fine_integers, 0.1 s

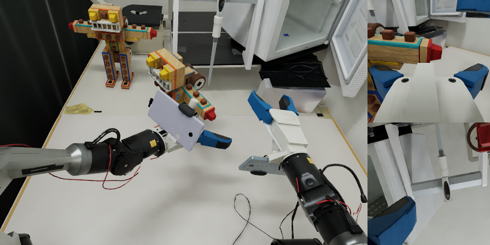R 331 -264 270, 99 6 -10, -4 98 19, 75. L 332 -126 183, 62 -76 -20, -77 -64 0, 0. Camera -136 -16 705, 66 -5 -75, -3 -100 5
33121,-26365,26965,1086,16718,1947,7526,33170,-12610,18261,18856,-8869,15431,0

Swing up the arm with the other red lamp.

33132,-26367,26974,1065,16718,1926,7592,33444,-12792,19028,18646,-8813,15676,0
